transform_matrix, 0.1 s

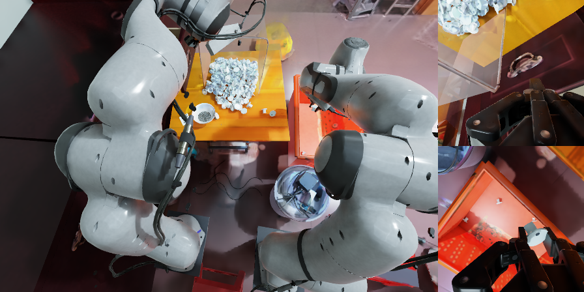R 627 -306 68, 1 -3 -100, 72 70 -1, 29. L 681 233 322, 28 46 -85, -81 58 5, 1. Camera 67 0 845, 36 12 -92, 16 -98 -7
right matrix: -0.699 0.715 0.008 0.627 0.715 0.699 -0.029 -0.306 -0.026 -0.014 -1.000 0.068; gripper: 0.029
left matrix: -0.514 -0.812 0.278 0.681 -0.674 0.582 0.455 0.233 -0.531 0.047 -0.846 0.322; gripper: 0.001

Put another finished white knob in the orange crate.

right matrix: -0.616 0.788 -0.006 0.633 0.788 0.616 0.004 -0.382 0.007 -0.002 -1.000 0.055; gripper: 0.000
left matrix: -0.253 -0.952 0.170 0.674 -0.746 0.304 0.593 0.244 -0.616 0.023 -0.787 0.285; gripper: 0.000
